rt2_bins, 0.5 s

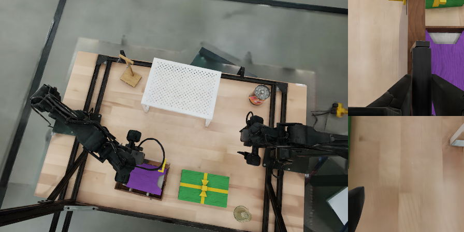R -2 -244 218, 1 47 -88, 100 -1 0, 79. L -138 138 233, -3 -48 -88, -100 7 0, 13. Camera -198 -5 1147, 27 4 -96, 16 -99 0

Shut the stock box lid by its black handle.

0 128 128 128 128 128 128 1 85 131 116 128 128 128 255
